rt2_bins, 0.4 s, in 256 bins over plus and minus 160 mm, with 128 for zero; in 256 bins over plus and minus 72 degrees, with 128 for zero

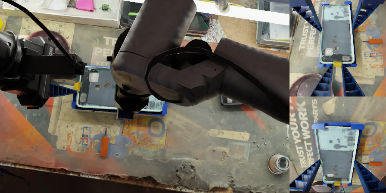R 364 52 33, -1 17 -99, -100 -7 0, 77. L 357 150 32, 4 -57 -82, -100 -7 0, 18. Camera 206 -12 789, 19 3 -98, 14 -99 0

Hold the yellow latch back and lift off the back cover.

0 127 129 128 129 128 128 83 127 135 128 128 128 128 242
